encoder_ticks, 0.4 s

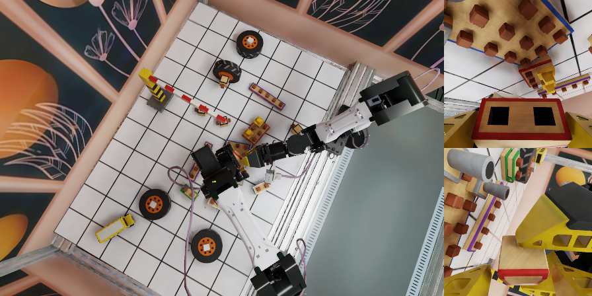R joints 49 93 23 55 10 -104, 283 -13 115, 74 62 -26, 0 38 92, 49. L joints -33 113 91 -54 34 -91, 309 2 118, -13 -56 -81, 83 -51 22, 63. Camera 302 123 924, 8 -16 -98, -89 -46 0
2608,3109,2314,2676,2161,859,49,1678,3337,3078,1434,2430,1017,63

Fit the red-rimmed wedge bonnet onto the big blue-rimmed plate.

2606,3112,2318,2676,2149,854,50,1678,3337,3078,1434,2430,1017,50
